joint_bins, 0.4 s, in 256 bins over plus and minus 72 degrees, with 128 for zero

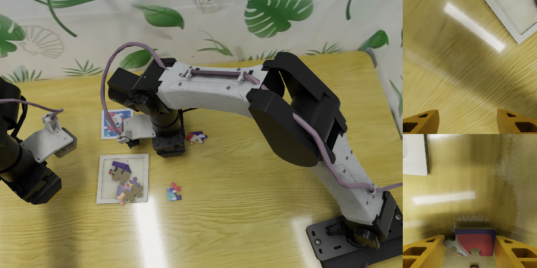R joints 47 132 101 -60 2 -34, 300 4 12, 0 -3 -100, 99 -15 0, 39. L joints -11 87 63 -67 0 45, 247 265 111, -1 0 -100, -82 -57 1, 47. Camera -14 23 753, 38 -11 -92, -28 -96 0

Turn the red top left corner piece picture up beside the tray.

128 126 128 128 128 128 152 128 128 128 128 128 128 130
